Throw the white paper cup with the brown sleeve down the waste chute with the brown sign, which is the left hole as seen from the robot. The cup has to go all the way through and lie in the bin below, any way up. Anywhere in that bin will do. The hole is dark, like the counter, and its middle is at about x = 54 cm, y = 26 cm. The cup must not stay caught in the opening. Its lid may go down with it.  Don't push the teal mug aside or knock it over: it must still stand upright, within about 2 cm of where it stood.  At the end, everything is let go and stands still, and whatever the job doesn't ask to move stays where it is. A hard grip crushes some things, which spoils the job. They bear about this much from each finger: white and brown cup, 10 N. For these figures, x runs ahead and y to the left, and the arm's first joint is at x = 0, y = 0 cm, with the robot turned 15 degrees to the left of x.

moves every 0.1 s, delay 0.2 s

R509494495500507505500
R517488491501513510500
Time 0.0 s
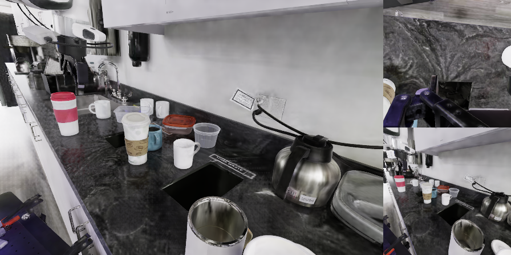C521 R403538405484598507425483564088e375445291

R525483485501519514500
R529479481501521516500
R530478479501522517500
R528478480502523517500
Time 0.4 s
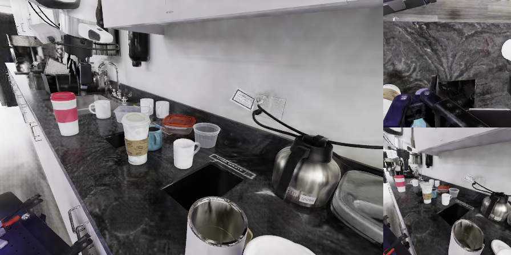C521 R408537403477597510435477572088e376445290

R528480480502523518500
R527481480501523518500
R528484479501522518500
R528486480501522518500
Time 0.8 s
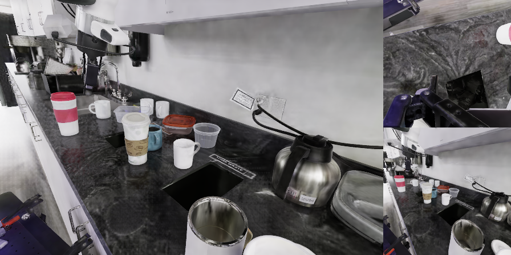C521 R418532397465592519457467584088e376446288

R528488480501523518500
R529491481501523518500
R529495481501523518500
R529498482501522519500
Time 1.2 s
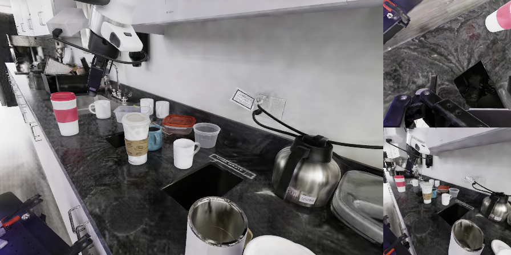C521 R428530390456585530483460590088e376446287

R528502482501522519500
R528505483501522519500
R527508484501522519500
R526509484501522519500
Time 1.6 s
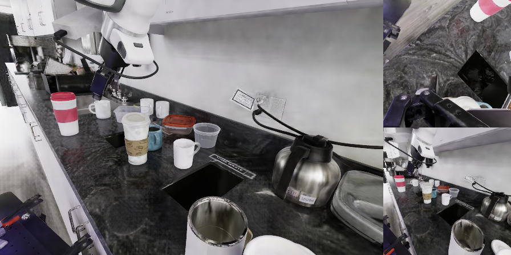C521 R437530384451576542511457590088e378446288

R525512485501522519500
R524514486501522519500
R523517488501522519500
R522519489502523519500
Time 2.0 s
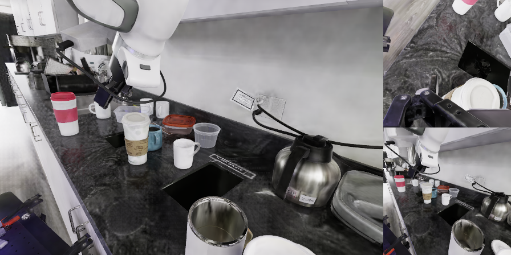C521 R446534379450567555537460584088e381445291

R521523491502523519500
R521526493501523519500
R520530495501523519500
R520534497501523518500
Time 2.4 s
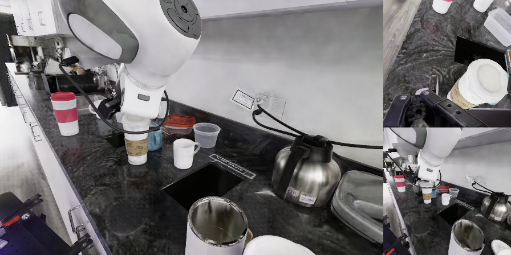C521 R452540375452557567561466572088e386444295

R518538499501523518500
R516541500501523518500
R513543501501522517500
R511541502500520515500
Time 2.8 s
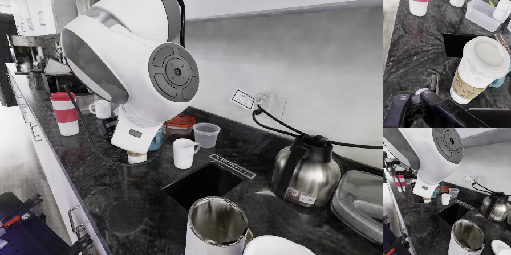C521 R457550375459547578580478555088e394443300

R509536502500517511500
R507530503501513509500
R506523503501511507500
R505519503501509505500
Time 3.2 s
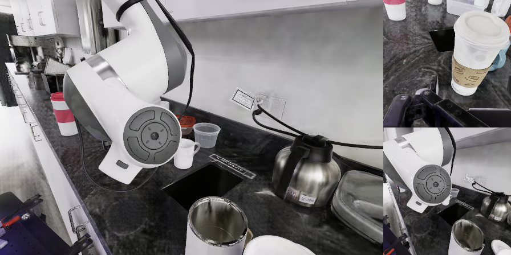C521 R459562375468542585592491538088e402444308

R504515503501507504500
R503512503501506503500
R502510503501505503500
R501509504502505503500
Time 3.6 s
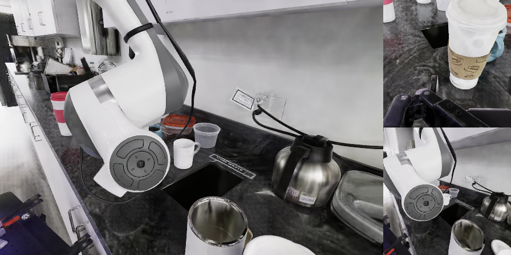C521 R460568376473540588595497530088e407445312

R501509505502505503500
R500508505502504502500
R500505505502502502500
R499501505
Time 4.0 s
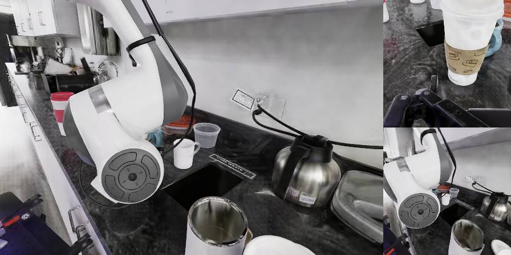C521 R460571376477539589597500526088e409446314

R500499505
R501497505
R501497505
R501498503
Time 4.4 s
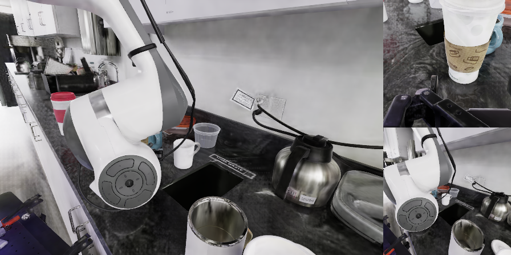C521 R460573376477539589597501525088e410447316

R501499502
hold
hold
hold
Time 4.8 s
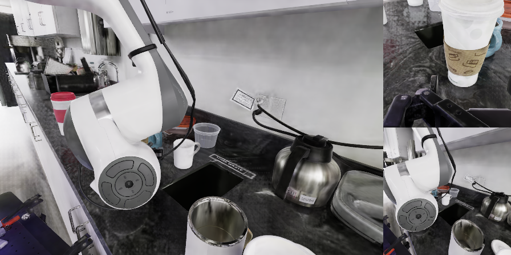C521 R460572377477537590597501524088e411447316

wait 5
R496508512
R492516524
R491519525
R488523530
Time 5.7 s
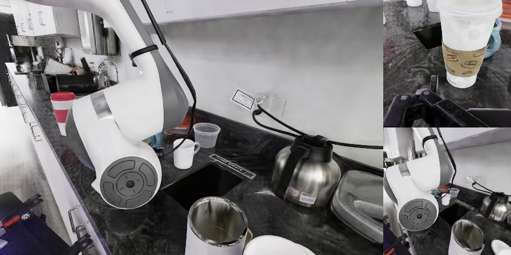C521 R460572379478537590597500524088e411447317

R490524533
R494519526
R494517526497500499500
R495514526497501498500
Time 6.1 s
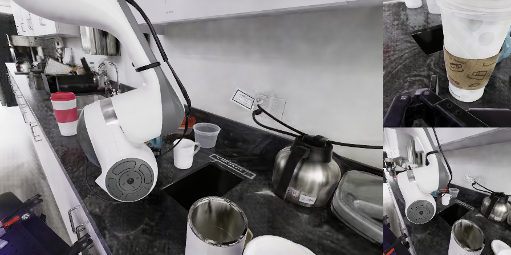C521 R457577389477535591597501524088e414449324

R496511526497501498500
R495509526497500498500
R496507522
R497506519
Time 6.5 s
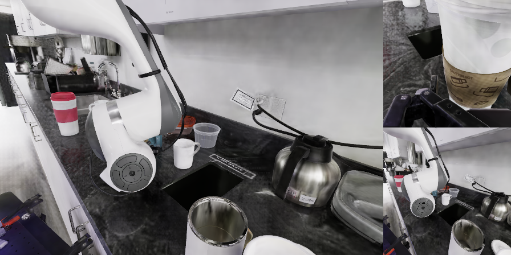C521 R454580398477535591597501524088e415451329

R499505511497501499493
R501505504497501499493
R502504499498502500495
R503503497
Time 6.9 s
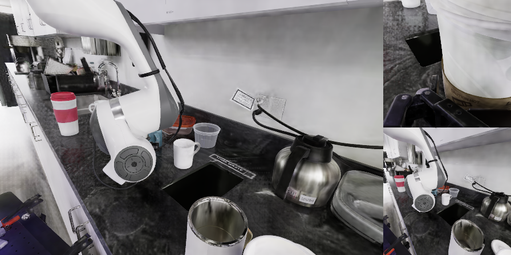C521 R453581404476536590597500525084e415451332

R503503497
R502503497
R502502497
R501501498
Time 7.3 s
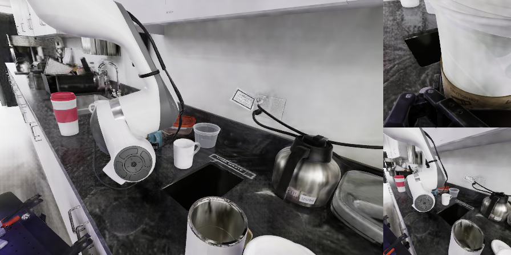C521 R453581404477536590597500525081e415452332

hold
hold
R499490500
R499482500
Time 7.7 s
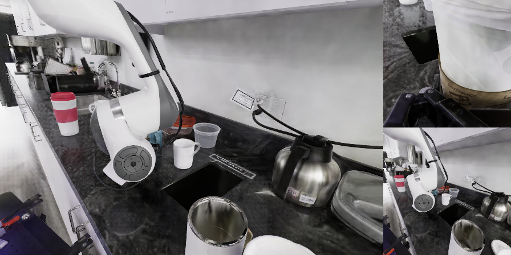C521 R454582404478537590597500524081e415452332

R499473500
R497467499
R494464498
R492464497
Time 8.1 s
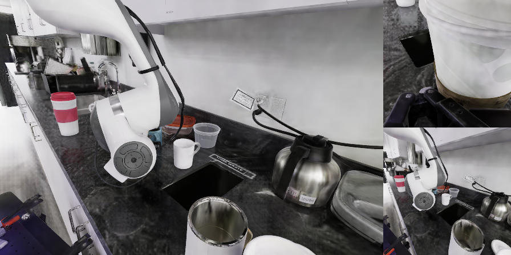C521 R455579404479537590597500522081e413450330

R491464496
R491465496
R491465496
R491466496
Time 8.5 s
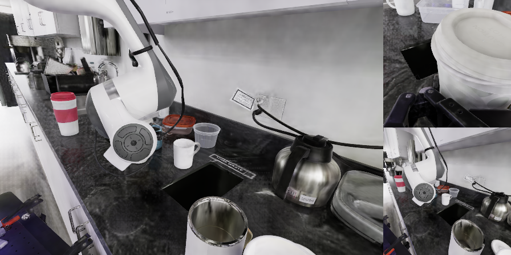C521 R456570405480537591598500522081e407447323

R491466496
R491467496
R491475496
R490484496
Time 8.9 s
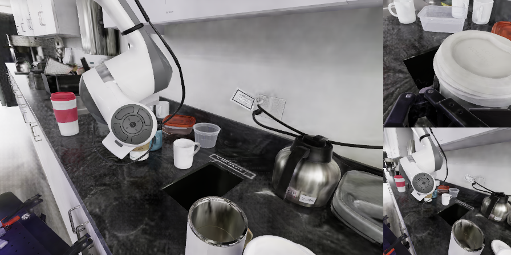C521 R456562405480537591598500522081e402445315

R490492496
R491497496499497500500
R492498497498497500500
R493498497498497500500
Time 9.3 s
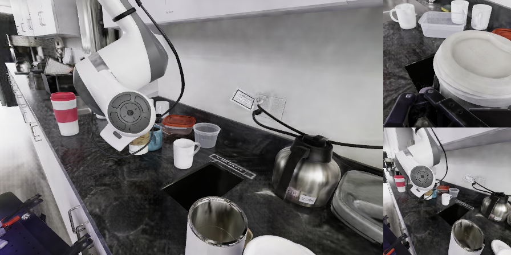C521 R455557404480536591598500522081e398444311

R494497498
R496497499
R497498499
hold
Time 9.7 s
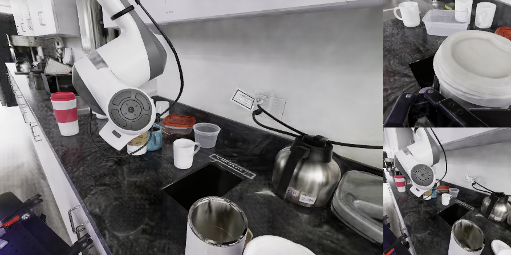C521 R454557404478538590597500524081e398443310

hold
hold
hold
hold
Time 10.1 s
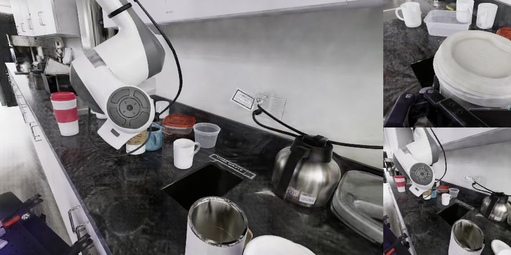C521 R453556404478538590597500524081e396443309

R487500504
R473498507499500500500
R462496514498501499500
R457493519
R461491519500502499500
R465491523500502500500
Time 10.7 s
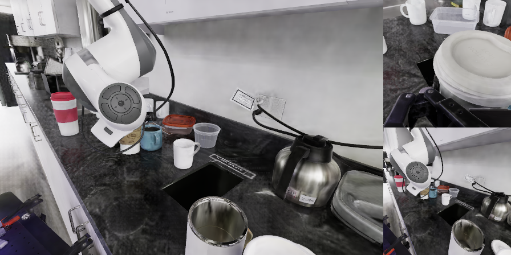C521 R446557406476541588597500526081e394443307

R470493528499502500500
R473494531
R477497537498502500500
R481498541498502499500
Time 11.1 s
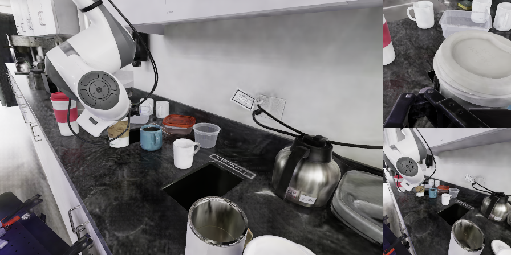C521 R435555413477542588597500526081e389443303

R487498543497502499500
R493502549497502499500
R498506553497502500500
R502510553496502500500
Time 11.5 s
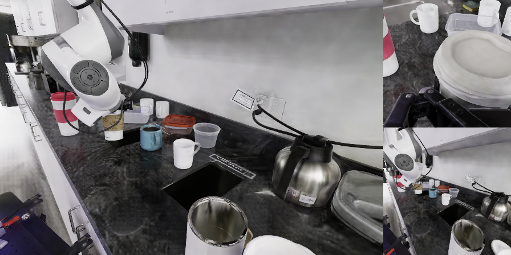C521 R427553423477545586597499526081e388443305

R506519554495502500500
R510525553495502500500
R511527550496502500500
R511525539497502500500
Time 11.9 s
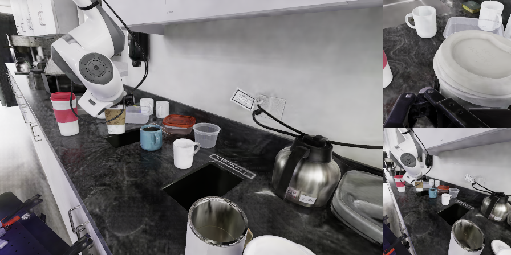C521 R426554435478548585597499525081e390443314

R510527530497502500500
R510527523
R509526519
R508525516499501499500
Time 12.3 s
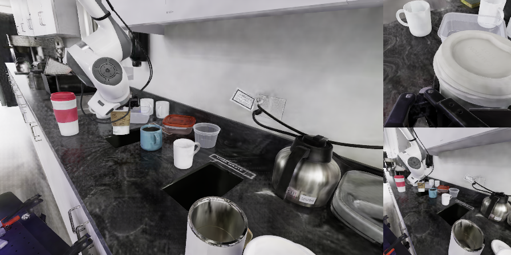C521 R427559444478551583597500525081e394445325

R507522515
R506519514
R506517513
R505517513
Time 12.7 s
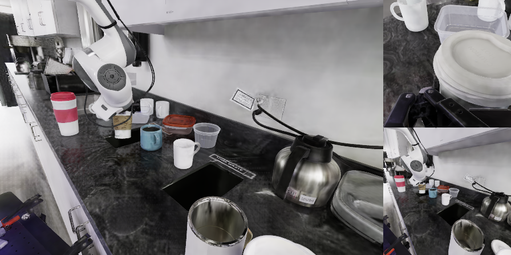C521 R428564446478553582597502525081e396446330

R505517512501501498500
R505515512
R504512511
R504509510
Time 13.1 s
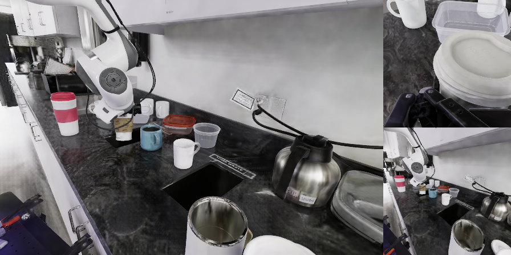C521 R428567447479554582597501524081e397447333

R504508509
R504507508
R504507508
R504507507
